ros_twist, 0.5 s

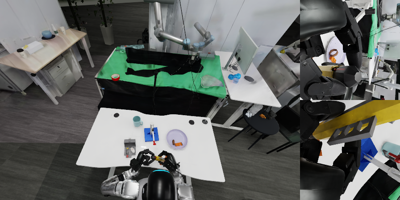R 222 -21 144, 4 91 -41, 99 3 16, 27, tips -9 67 131, -8 103 129, -48 45 62. L 203 27 233, 1 -99 13, -98 -4 -18, 27, tips 5 -71 131, 6 -103 130, -40 -46 63. Camera -86 56 1163, 66 2 -75, 5 -100 2

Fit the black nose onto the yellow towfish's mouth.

right_twist: {linear: {x: 0.001, y: -0.002, z: -0.001}, angular: {x: 0.00, y: 0.00, z: -0.01}}
right_gripper: {position: 0.000}
right_thumb: {thumb_x: 0.000, thumb_y: 0.000, thumb_z: 0.000}
right_index: {index_x: 0.000, index_y: 0.000, index_z: 0.000}
right_middle: {middle_x: 0.000, middle_y: 0.000, middle_z: 0.000}
left_twist: {linear: {x: 0.003, y: -0.009, z: -0.016}, angular: {x: 0.00, y: 0.00, z: 0.00}}
left_gripper: {position: 0.000}
left_thumb: {thumb_x: 0.000, thumb_y: 0.000, thumb_z: 0.000}
left_index: {index_x: 0.000, index_y: 0.000, index_z: 0.000}
left_middle: {middle_x: 0.000, middle_y: 0.000, middle_z: 0.000}
